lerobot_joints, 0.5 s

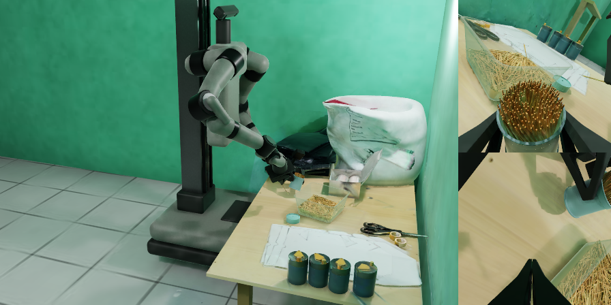R joints -11 68 -54 -119 -32 -9 -41, 311 -98 110, -3 51 -86, 79 54 29, 1. L joints 30 34 -20 -93 28 -24 -44, 350 34 68, 56 -83 -5, -75 -53 40, 48. Torso joints 307. Base. Camera 688 -1746 848, -32 88 -34, 94 34 0
{"right_j1.pos": -11.3, "right_j2.pos": 67.9, "right_j3.pos": -53.9, "right_j4.pos": -119.4, "right_j5.pos": -32.0, "right_j6.pos": -8.6, "right_j7.pos": -41.0, "right_grip.pos": 1, "left_j1.pos": 29.9, "left_j2.pos": 33.6, "left_j3.pos": -19.7, "left_j4.pos": -92.7, "left_j5.pos": 27.6, "left_j6.pos": -24.1, "left_j7.pos": -44.2, "left_grip.pos": 53, "t1.pos": 307.2, "forward.pos": 0.0, "left.pos": 0.0, "turn_left.pos": 0.0}

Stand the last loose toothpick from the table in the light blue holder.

{"right_j1.pos": -8.7, "right_j2.pos": 67.9, "right_j3.pos": -53.0, "right_j4.pos": -123.7, "right_j5.pos": -17.1, "right_j6.pos": 0.2, "right_j7.pos": -33.6, "right_grip.pos": 0, "left_j1.pos": 29.9, "left_j2.pos": 33.6, "left_j3.pos": -19.7, "left_j4.pos": -92.7, "left_j5.pos": 27.6, "left_j6.pos": -24.1, "left_j7.pos": -44.2, "left_grip.pos": 46, "t1.pos": 307.2, "forward.pos": 0.0, "left.pos": 0.0, "turn_left.pos": 0.0}
